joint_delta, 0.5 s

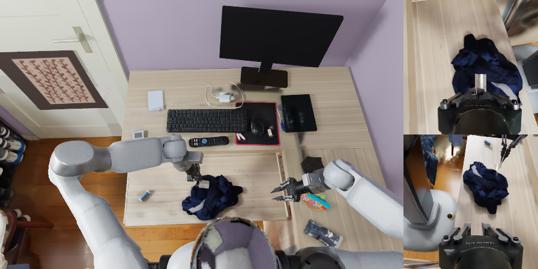R joints -142 -1 80 117 28 -4 -54, 286 -241 173, 2 58 -81, 100 5 6, 23. L joints -27 -53 95 -100 -50 27 37, 383 45 106, -11 -34 -93, -98 20 4, 4. Camera -9 42 1314, 46 0 -89, -4 -100 -1

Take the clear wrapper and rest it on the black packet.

R494291523450555466520499 L533516461422317580266496
